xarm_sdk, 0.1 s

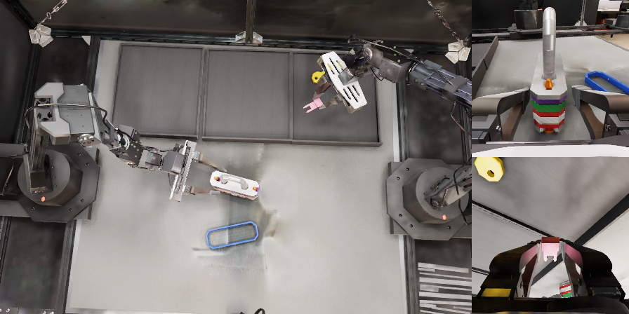R 223 -187 91, -14 31 -94, -85 -52 -4, 21. L 15 58 50, -21 -96 -20, -98 22 0, 48. Camera -164 10 1061, 23 1 -97, 5 -100 0
right.set_servo_cartesian([222.7, -187.0, 90.6, -177.7, 19.7, -57.8])
right.set_gripper_position(344)
left.set_servo_cartesian([14.7, 58.1, 49.7, 179.4, -78.2, -101.9])
left.set_gripper_position(796)

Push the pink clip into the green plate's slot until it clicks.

right.set_servo_cartesian([224.6, -181.6, 122.6, -171.1, 17.8, -45.8])
right.set_gripper_position(0)
left.set_servo_cartesian([9.1, 38.7, 42.6, 177.2, -77.9, -99.9])
left.set_gripper_position(801)
